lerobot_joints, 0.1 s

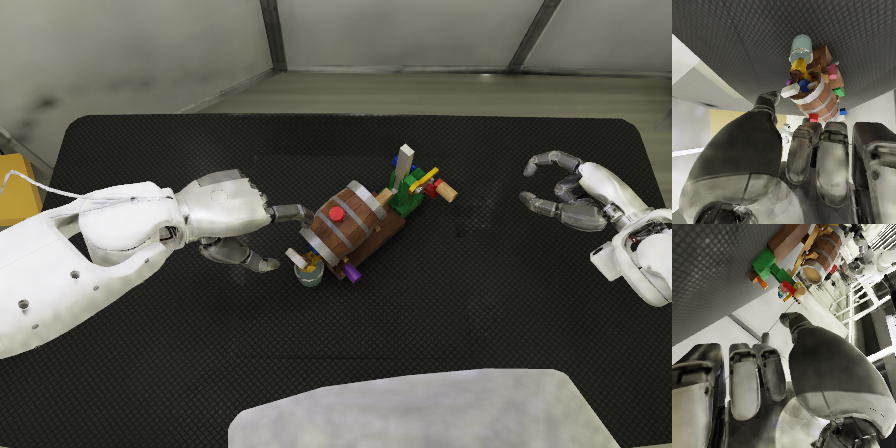R joints 71 -64 -3 80 -53 -12 16, 547 -248 146, 28 83 -49, -95 32 -2, 33, tips -42 -76 199, -38 -114 199, -18 -77 99, 1 -78 93, 19 -85 82. L joints 95 -61 -23 97 -103 -12 23, 439 131 166, 3 -43 -90, 74 -60 31, 60, tips -55 64 200, -54 135 201, -21 74 101, -1 77 95, 18 83 84. Camera 176 52 786, 42 0 -91, 1 -100 0
{"right_j1.pos": 71.1, "right_j2.pos": -63.9, "right_j3.pos": -3.2, "right_j4.pos": 79.6, "right_j5.pos": -52.7, "right_j6.pos": -12.2, "right_j7.pos": 16.0, "right_grip.pos": 34, "right_thumb_x.pos": -41.8, "right_thumb_y.pos": -76.4, "right_thumb_z.pos": 199.3, "right_index_x.pos": -37.7, "right_index_y.pos": -113.9, "right_index_z.pos": 198.7, "right_middle_x.pos": -18.5, "right_middle_y.pos": -76.9, "right_middle_z.pos": 99.2, "right_ring_x.pos": 1.3, "right_ring_y.pos": -78.3, "right_ring_z.pos": 93.2, "right_little_x.pos": 19.1, "right_little_y.pos": -84.8, "right_little_z.pos": 82.0, "left_j1.pos": 94.7, "left_j2.pos": -61.1, "left_j3.pos": -22.6, "left_j4.pos": 96.8, "left_j5.pos": -103.3, "left_j6.pos": -11.7, "left_j7.pos": 22.6, "left_grip.pos": 62, "left_thumb_x.pos": -55.0, "left_thumb_y.pos": 64.4, "left_thumb_z.pos": 199.6, "left_index_x.pos": -53.7, "left_index_y.pos": 134.9, "left_index_z.pos": 200.6, "left_middle_x.pos": -21.0, "left_middle_y.pos": 74.2, "left_middle_z.pos": 101.4, "left_ring_x.pos": -1.0, "left_ring_y.pos": 76.8, "left_ring_z.pos": 94.7, "left_little_x.pos": 17.6, "left_little_y.pos": 82.9, "left_little_z.pos": 83.7}

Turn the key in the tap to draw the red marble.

{"right_j1.pos": 71.1, "right_j2.pos": -63.9, "right_j3.pos": -3.2, "right_j4.pos": 79.6, "right_j5.pos": -52.7, "right_j6.pos": -12.2, "right_j7.pos": 16.0, "right_grip.pos": 37, "right_thumb_x.pos": -41.7, "right_thumb_y.pos": -76.6, "right_thumb_z.pos": 199.2, "right_index_x.pos": -37.6, "right_index_y.pos": -113.7, "right_index_z.pos": 198.6, "right_middle_x.pos": -18.5, "right_middle_y.pos": -76.9, "right_middle_z.pos": 99.2, "right_ring_x.pos": 1.3, "right_ring_y.pos": -78.3, "right_ring_z.pos": 93.2, "right_little_x.pos": 19.1, "right_little_y.pos": -84.8, "right_little_z.pos": 82.0, "left_j1.pos": 99.1, "left_j2.pos": -61.2, "left_j3.pos": -26.5, "left_j4.pos": 99.1, "left_j5.pos": -107.8, "left_j6.pos": -11.4, "left_j7.pos": 23.4, "left_grip.pos": 65, "left_thumb_x.pos": -54.9, "left_thumb_y.pos": 64.7, "left_thumb_z.pos": 199.6, "left_index_x.pos": -53.4, "left_index_y.pos": 134.3, "left_index_z.pos": 200.6, "left_middle_x.pos": -21.0, "left_middle_y.pos": 74.2, "left_middle_z.pos": 101.4, "left_ring_x.pos": -1.0, "left_ring_y.pos": 76.8, "left_ring_z.pos": 94.7, "left_little_x.pos": 17.5, "left_little_y.pos": 83.1, "left_little_z.pos": 83.5}
